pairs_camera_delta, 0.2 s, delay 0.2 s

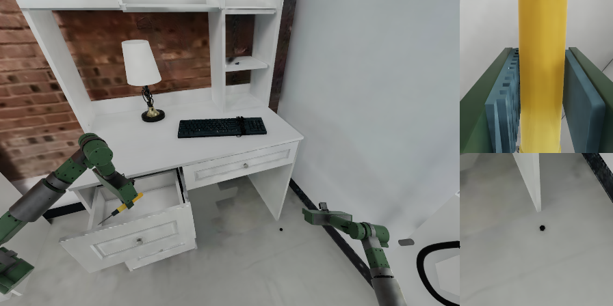R 380 265 895, -3 8 100, 100 5 3, 86. L -375 184 726, 2 75 66, 82 36 -44, 19. Base. Camera 543, 1 -79 -62

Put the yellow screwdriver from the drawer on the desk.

R: position x=+0 y=+0 z=+0 rotation rx=+0.0 ry=+0.1 rz=+0.0 | L: position x=-9 y=-94 z=-29 rotation rx=+0.1 ry=+0.2 rz=-0.1 grip=-19 | base forward=+0 left=+0 turn_left=+0.0
